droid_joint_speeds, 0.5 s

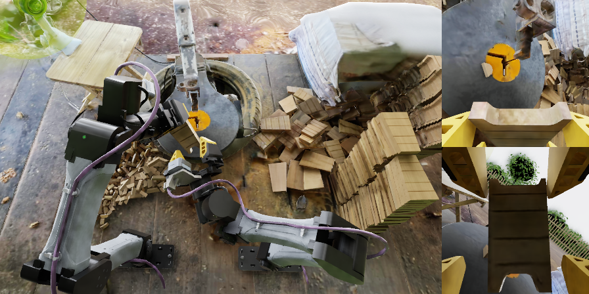R joints 70 64 25 57 49 -53, 223 43 321, 92 32 21, 13 -78 62, 79. L joints -14 68 94 -68 15 -41, 270 89 377, 63 -42 -66, 12 -78 61, 66. Camera -121 -29 928, 50 -1 -87, 2 -100 2

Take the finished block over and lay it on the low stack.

[0.40, -0.46, -0.04, -0.56, 0.51, -0.03, 0.14, 0.09, -0.01, -0.05, -0.03, -0.01, 0.12, 0.73]
